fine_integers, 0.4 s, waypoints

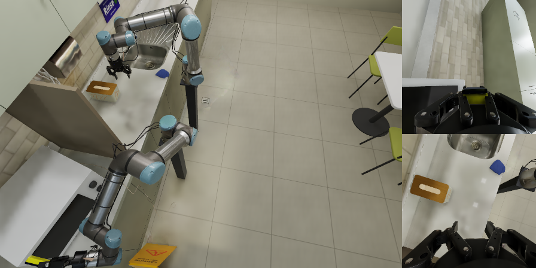R 373 73 309, -1 -1 -100, -95 -32 1, 79. L 309 1151 271, 86 25 45, -47 1 88, 39. Camera -353 928 1293, 10 -47 -87, -98 -21 0
37282,7278,30934,25510,-18210,-20,7920,30873,115078,27096,6716,10358,15159,3927

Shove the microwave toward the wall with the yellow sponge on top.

37283,7277,30955,25511,-18212,-20,7924,31139,110306,29672,4718,13022,10251,25
